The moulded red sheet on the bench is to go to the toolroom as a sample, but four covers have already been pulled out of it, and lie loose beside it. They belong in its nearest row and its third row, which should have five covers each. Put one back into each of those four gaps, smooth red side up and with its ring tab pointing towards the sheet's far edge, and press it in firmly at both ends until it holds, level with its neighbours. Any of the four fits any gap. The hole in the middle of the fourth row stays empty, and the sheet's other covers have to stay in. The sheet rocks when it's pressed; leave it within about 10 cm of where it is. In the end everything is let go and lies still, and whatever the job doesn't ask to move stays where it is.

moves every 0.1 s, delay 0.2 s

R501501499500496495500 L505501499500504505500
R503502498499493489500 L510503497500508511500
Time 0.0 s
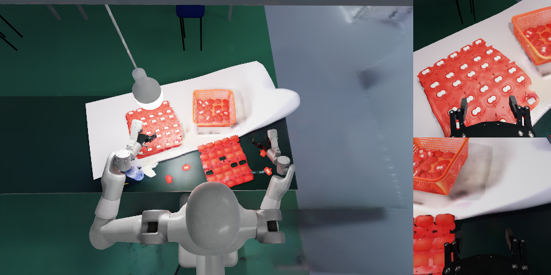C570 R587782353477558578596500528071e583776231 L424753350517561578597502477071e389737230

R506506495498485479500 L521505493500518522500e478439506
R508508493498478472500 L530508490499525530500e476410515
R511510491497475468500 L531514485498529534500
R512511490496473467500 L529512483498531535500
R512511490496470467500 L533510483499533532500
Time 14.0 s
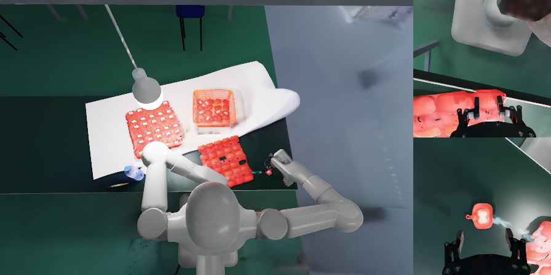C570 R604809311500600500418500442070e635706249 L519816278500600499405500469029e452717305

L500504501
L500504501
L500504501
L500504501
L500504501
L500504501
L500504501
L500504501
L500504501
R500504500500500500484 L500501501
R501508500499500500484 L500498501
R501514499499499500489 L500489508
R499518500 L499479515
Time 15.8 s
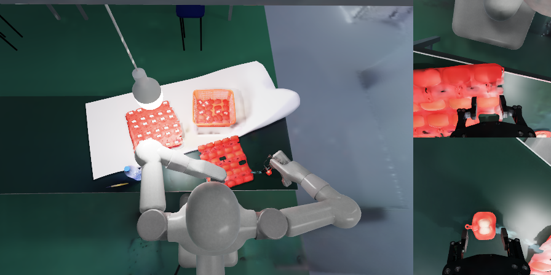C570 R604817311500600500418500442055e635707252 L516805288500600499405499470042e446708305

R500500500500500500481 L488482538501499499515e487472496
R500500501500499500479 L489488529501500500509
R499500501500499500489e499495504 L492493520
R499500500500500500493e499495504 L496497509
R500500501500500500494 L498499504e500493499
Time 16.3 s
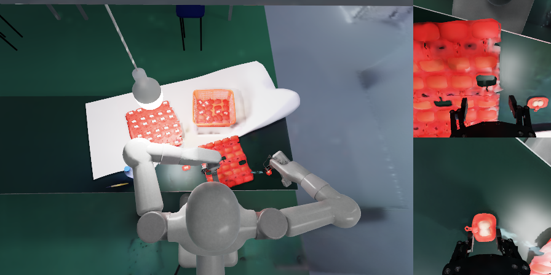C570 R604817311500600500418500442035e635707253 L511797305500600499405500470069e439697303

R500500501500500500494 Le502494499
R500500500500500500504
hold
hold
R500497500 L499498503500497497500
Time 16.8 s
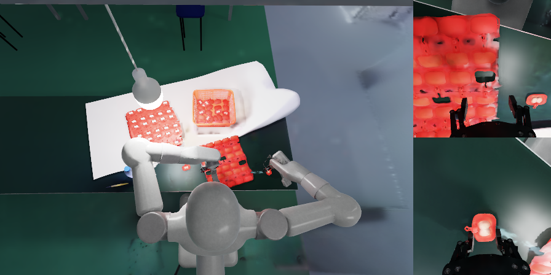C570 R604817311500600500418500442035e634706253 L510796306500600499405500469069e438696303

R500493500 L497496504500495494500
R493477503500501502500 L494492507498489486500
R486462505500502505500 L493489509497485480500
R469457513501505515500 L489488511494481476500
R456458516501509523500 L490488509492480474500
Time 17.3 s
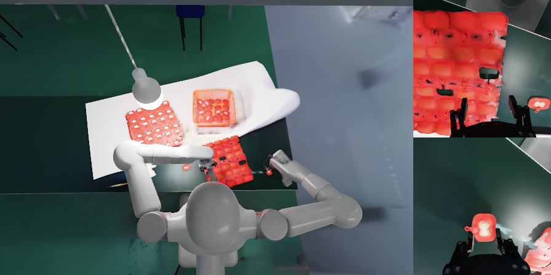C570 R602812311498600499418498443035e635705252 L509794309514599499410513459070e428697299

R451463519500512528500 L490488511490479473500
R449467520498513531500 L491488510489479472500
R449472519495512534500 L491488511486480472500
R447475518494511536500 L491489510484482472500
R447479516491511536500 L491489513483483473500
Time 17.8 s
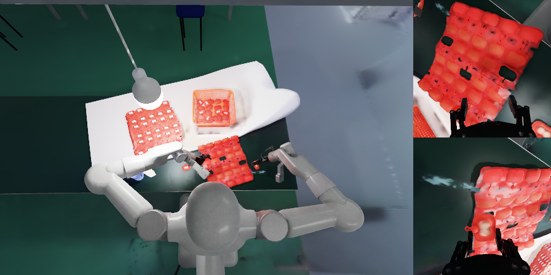C570 R577793318452588499421456459035e635704251 L505787314560580499444542428070e400707281

R445482514489510536500 L491490513481485473500
R444485513488507534500 L494489514480488473500
R444486511488505534500 L495489515479490473500
R442487511488503531500 L499489513479493474500e508529502
R441490510488501528500 L503491512479494476500e512532505
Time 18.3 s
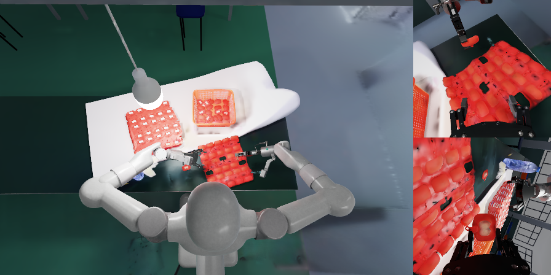C570 R547779326408538500462409483035e630708264 L502779320593538500487532406070e393717270

R442491509492499521500e476534530 L509492510482496479500
R446494507494499515500e478530522 L512494507484498481500
R462496504496500508500 L514496504490500488500
R475500500 L513500501496500495500
R489498501 L508498501
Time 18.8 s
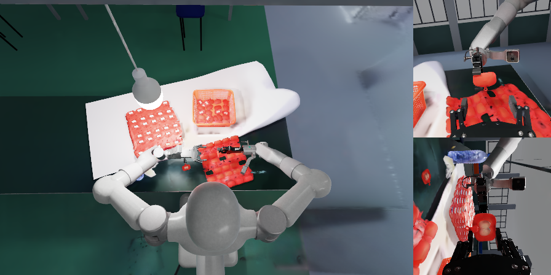C570 R520773330400501499499400499035e619721279 L505774325600498501501504400070e399729273

R496498499 L503499501
hold
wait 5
L507500500500500500495
L514500500499500499495
L519500499
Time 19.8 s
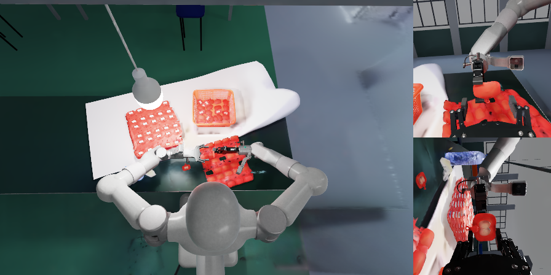C570 R516773330400500498500400500035e617722281 L508773326600495502502502400069e401732275

L521501499
L514501498
L507500498
L503501499499501500488
L502501498499501500488
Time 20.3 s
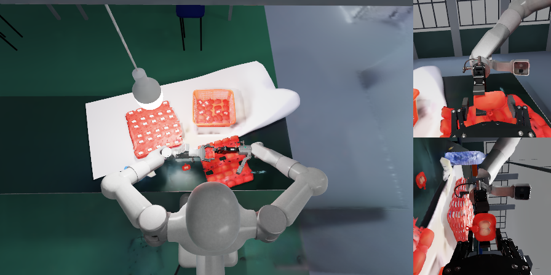C570 R516773330400500499500400500035e617722281 L516773326600494502502501400066e405734278

L500501499500500501484
L500501500500500501490
L500501500500500501493
L500501500500500501494
L500501500500500500494
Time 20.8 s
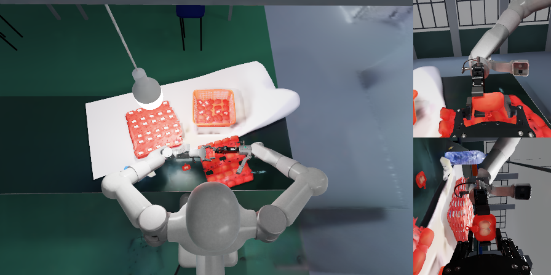C570 R516773330400500499500400500035e617722281 L517773326600494501501501400053e405734278

L500501500500500500504
hold
R500500500500500500522
R500500500500500500522
R508499500500500500517
R516499500500500500505
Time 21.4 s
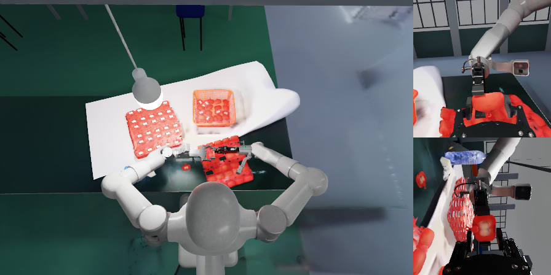C570 R516773330400500499500400500046e618722281 L517773326600494501501501400053e405734278

R529495503501498499513 L491501500
R538492504501497499513 L482502500
R531491507501498499510 L475508494509500511500
R520494506 L473515487519500522500
R509496503 L483514483525502527500
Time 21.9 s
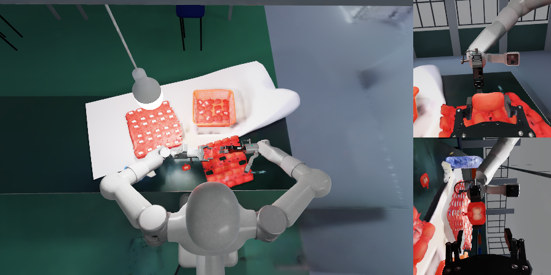C570 R526770330400500494500400499068e620720279 L512775325600498501501503400053e403732276

R505500502 L494515480527504529500
R502501501e501505497 L502513480526508530500
R502501501e501506497 L504513482525511530500e496485499
R502502501 L506512484524514530500e505489511
R502502500 L507511484522515530500
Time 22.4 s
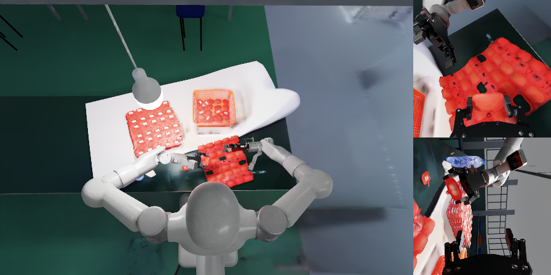C570 R530768332400500493500400499070e620719278 L506786316587550503480540411053e394718272

L509512484520519531500
L508515483518521532500
L508518485515522532500
L507520485512523532500
L506523489510523531500e574489539
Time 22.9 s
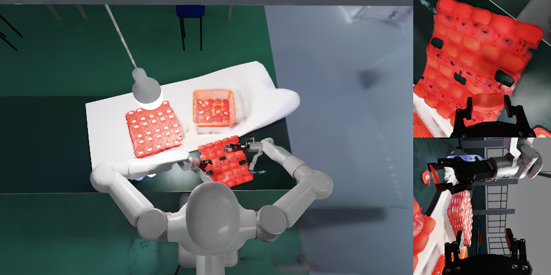C570 R530769332400500494500400499070e621720278 L508794310550586507435542437053e403712284

L504525492507522529500e578492530
L504522494503514518500
L502516499502507509500
L499509500501502504500
L500503498
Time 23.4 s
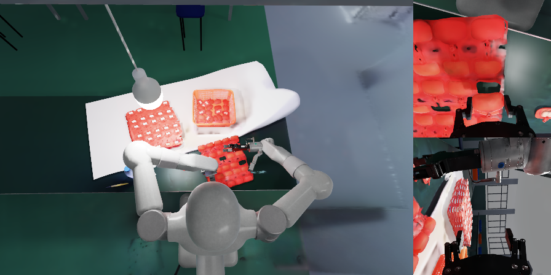C570 R530769332400500494500400499070e621720278 L511806305504600509405506470053e437706303

hold
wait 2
L499503500
L499507499500501500500
L500511500
L500514500
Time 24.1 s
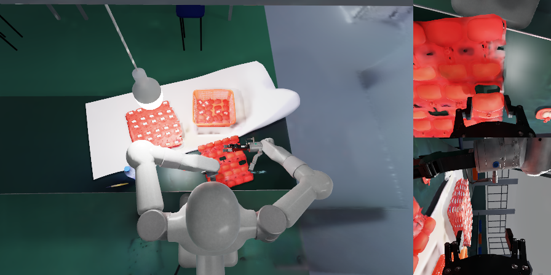C570 R530769332400500494500400499070e621720278 L511808304502600509404504472053e439707304

L500511499
L500508499e505500501
L500505500e504498501
L499502500
L500501500
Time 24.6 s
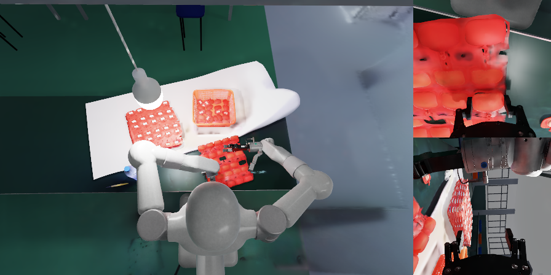C570 R530769332400500494500400499070e621720278 L511813305502600509404504472053e441709304

hold
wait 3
L500500499499501500514
L500500499500501500506
L500497500
L500494500
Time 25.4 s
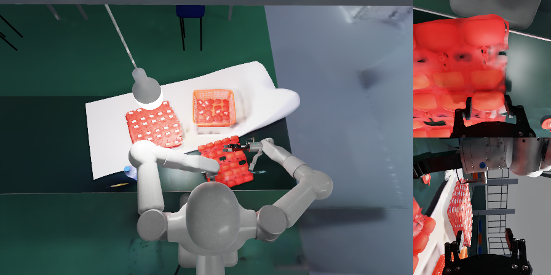C570 R530769332400500494500400499070e621720278 L511814304502600509404504473058e441709304

L500491500
L500489499
L501491498494500501469
L502495497489500503469
L502497501493500501479
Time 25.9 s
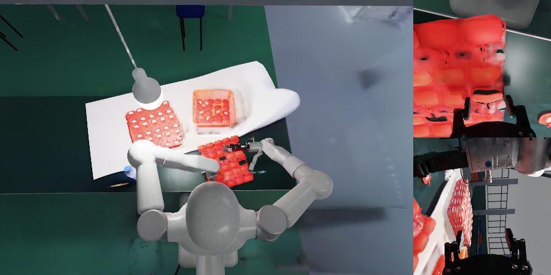C570 R530769332400500494500400499070e621720278 L510811304501600507404503474054e441707304

L502499501498500500495
L501504499e505496501
L501508499e506498501
L499510501
L500510501
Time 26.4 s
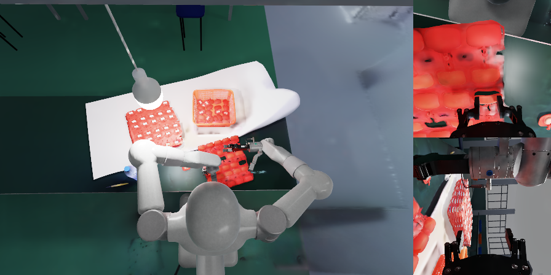C570 R530769332400500494500400499070e621720278 L511811303500600499404500473029e442707304

L500510499
L500510499
L500509499
L499508499
L499506498
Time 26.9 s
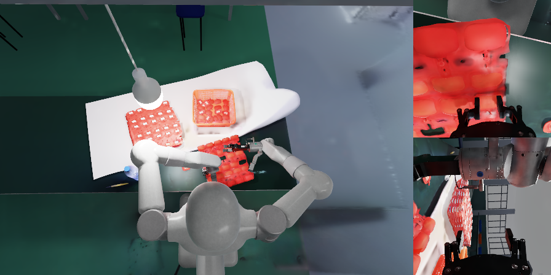C570 R530769332400500494500400499070e621720278 L511815304500600500404500473028e443708305

L499505498
L499505498
L499505498
L499505498
L499505498
L499505498
L499505498
L499505498
L499505498
L499505498
L499505498
L499505498
L499501498
L498497498
L489483501500489500508
L479470504500477500508
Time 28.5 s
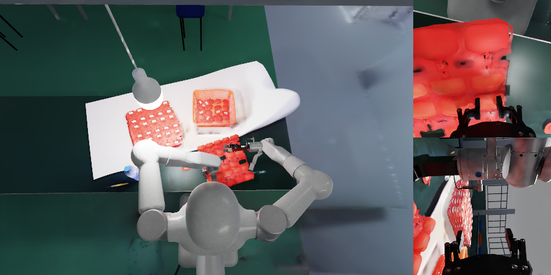C570 R530769332400500494500400499070e621720278 L511815304500600500404500473027e442709304

L469473510500464500517
L462483511500456499513
L460493510500453499520
L461497508500453500514
L462500508500453500518
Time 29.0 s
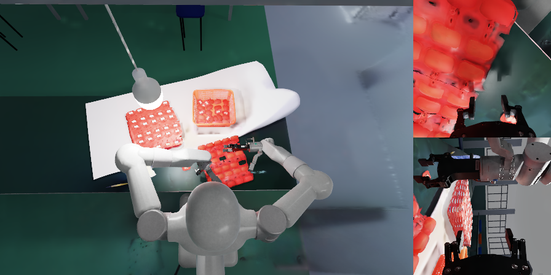C570 R530769332400500494500400499070e621720278 L497806307499600500434499425047e426707299

L461501508500453499512
L460505507499456499510
L460508507499460499500
L462508512501469501500e483478489
L462509512501476502500e484486488
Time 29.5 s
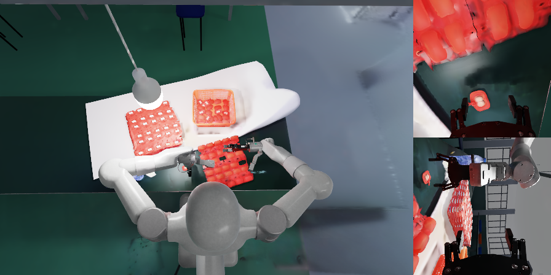C570 R530769332400500494500400499070e621720278 L480806310501600499500499400068e409716289

L478505508501489502500
L495501503
hold
hold
hold
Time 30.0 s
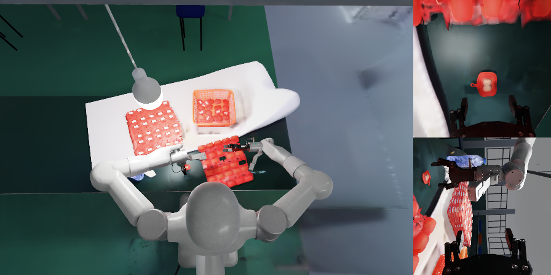C570 R530769332400500494500400499070e621720278 L468809312500600500529500404069e404710285

L500504500500500499484
L499508500500500499484
L499515499500500500489
L500518499e509495508
L501516498e510490509
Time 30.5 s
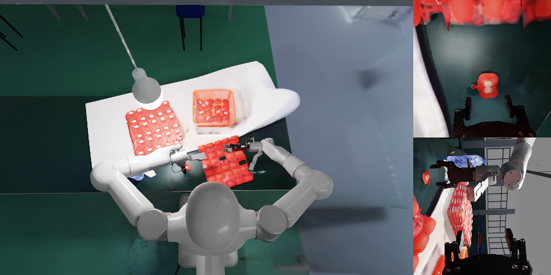C570 R530769332400500494500400499070e621720278 L468811313500600500529500404057e404710285

L499510502
L500506501
L501503500
L501502499500501499481e506487505
L501501500500501499481e508484506
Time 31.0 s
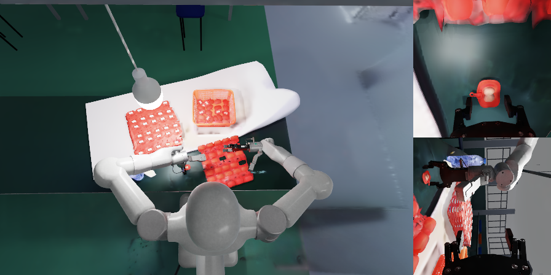C570 R530769332400500494500400499070e621720278 L468817312500600500529500404055e407709288

L499499502501501500479
L500500501500500500489
L501500500500500500493
L499500500500500500494e504493503
L500500500500500500494e503493502
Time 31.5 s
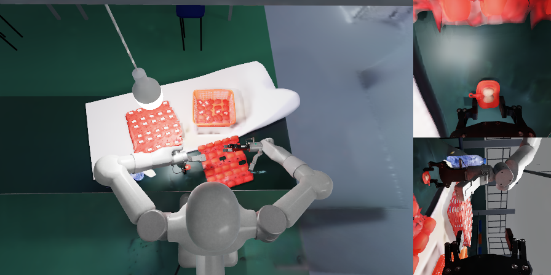C570 R530769332400500494500400499070e621720278 L468817312501600500528500404035e409706289

L500500500500500500504
hold
hold
hold
L500496500
L500492500
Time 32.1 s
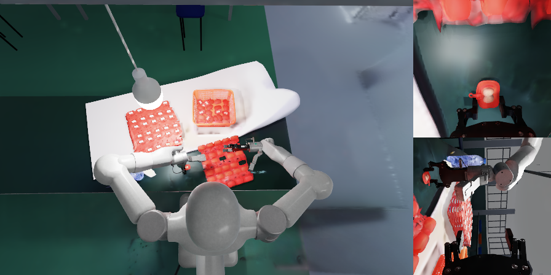C570 R530769332400500494500400499070e621720278 L468817312500600500529500404035e409704290

L505475502500501494500
L510459504500502487500
L523451513501504473500
L533451516501506462500
L534458518503506458500
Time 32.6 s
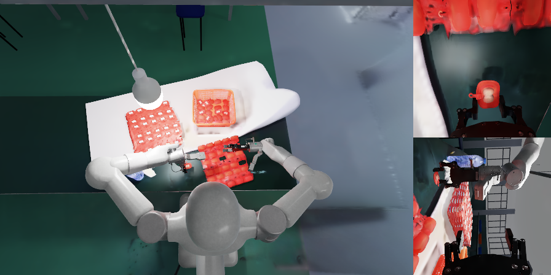C570 R530769332400500494500400499070e621720278 L473806313516599499525495403035e404699285

L534465519503505458500
L536470517503504457500e488534487
L538473517504503457500e499540499
L542476515504502457500
L546478514505502458500
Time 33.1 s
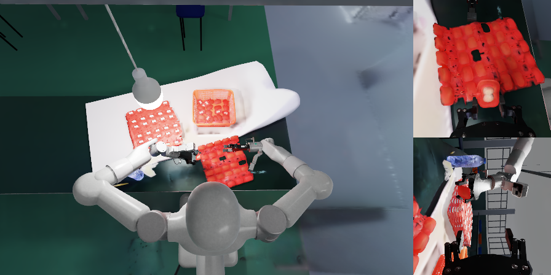C570 R530769332400500494500400499070e621720278 L493784323581559501507492401035e394705273

L549483511504502465500
L550488509503501472500
L538492505501501485500e525532511
L524499501500500496500e512516504
L510499502
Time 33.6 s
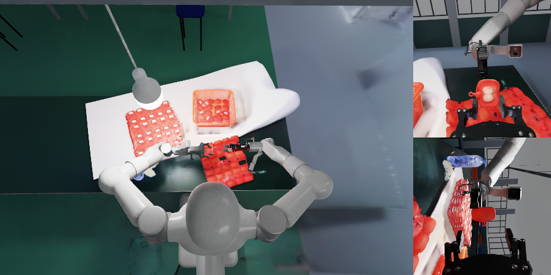C570 R530769332400500494500400499070e621720278 L516773330600501501501500400035e405726283

L503499500
L500500499
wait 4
R493500501500499499495
R487499502499500498495
R478497502
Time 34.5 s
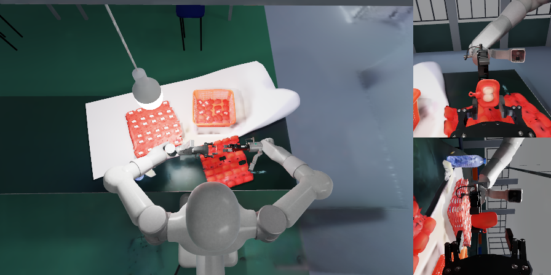C570 R530769332400501494499400499070e621720278 L520773330600499501501500400035e408729284

R474497500500500499500
R477498499
R484497499
R490498500
R494498500
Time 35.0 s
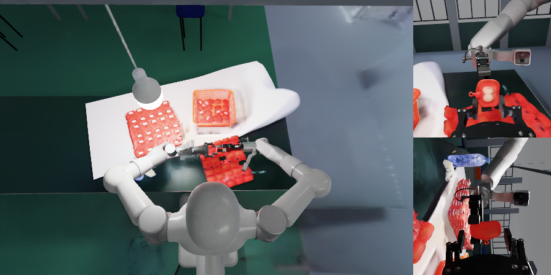C570 R521769332400503495496400500066e619720280 L520773330600499501501500400035e408729284

R497499501501500500489
R498499501501500500489
R498498500500500501484
R498498500500499501490
R498499500500499500493
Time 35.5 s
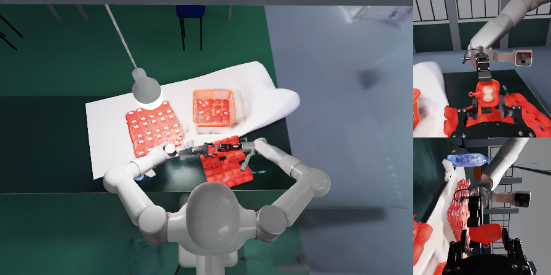C570 R519769332400503495497400500055e619720280 L520773330600499501501500400035e408729284

R498499500500500500494
R499499500500500500494
R499499499500500500504
hold
L501499500500501500522
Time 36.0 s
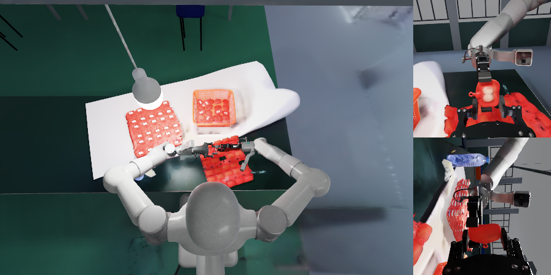C570 R519769332400504495496400500053e619720280 L520773330600499502502500400035e408729284

L501500500500501500522
L492500502500500500516
L482500502
R511501501 L463502503500499504509
R521501501 L449502502500499508509
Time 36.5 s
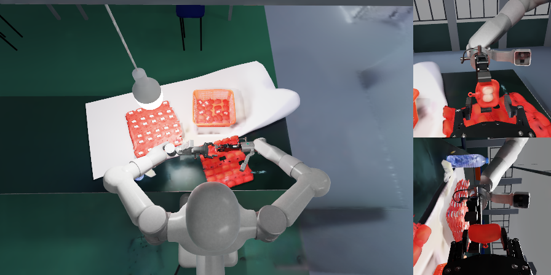C570 R519768332400503494497400500053e619720280 L519773330600499500500500400055e407728283

R541510499503500487500 L443507502501499523512
R555519496505500474500 L445510500501500536508
R557521495507500464500 L449505501502500539505e473460473
R551524493508499458500 L452505500503500539500e482469477
R543523492508496456500 L455505500503500536500
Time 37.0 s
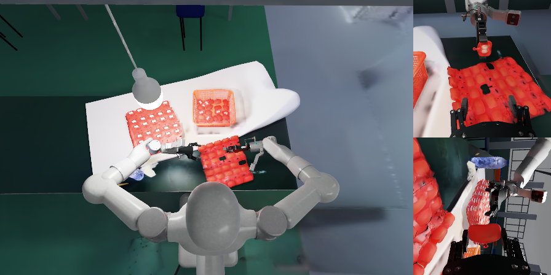C570 R532773330403522493479402496053e624715275 L496777329595530500501499400068e395716274

R539524492508495456500 L457505500502501533500
R534528492507493456500 L468504499501500522500
R533532491506493456500 L480501500501500511500
R526538491504492459500 L489502499500500505500
R521542491502492463500 L496501499
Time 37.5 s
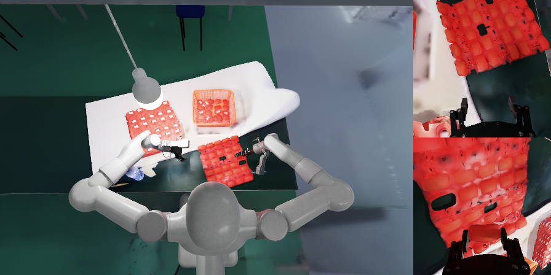C570 R558792327456590497412456479052e628702269 L474782328560580501501500400069e390703267

R511534493500494477500
R501524495499496490500e489511517 L499501499
R502513498499499497500e497511505
R500506497
hold
